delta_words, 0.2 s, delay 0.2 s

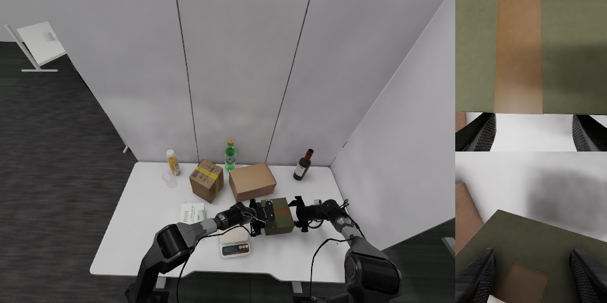R 292 846 373, -40 85 35, 10 42 -90, 60. L 158 848 358, 47 84 28, 11 26 -96, 61. Camera 956, 1 75 66, 100 -1 0

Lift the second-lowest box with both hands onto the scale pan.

R left 71 up 10 near 19 tipnear 2 ccw 3 tipleft 2 L left 28 up 39 near 7 tipaway 4 cw 1 tipright 6 close 1
